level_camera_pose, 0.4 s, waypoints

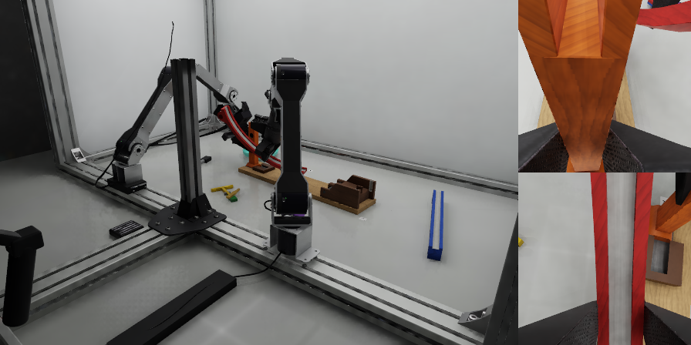R 25 407 1199, -20 88 43, 54 -27 80, 28. L -20 422 1323, 56 63 -53, -69 0 -73, 20. Camera 500, 0 36 93, 100 0 0
R506602550480588543554473580028 L495605581556563447431500427020

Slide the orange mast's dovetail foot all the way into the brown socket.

R506602550480588543554473580000 L496606580556564447431500427000
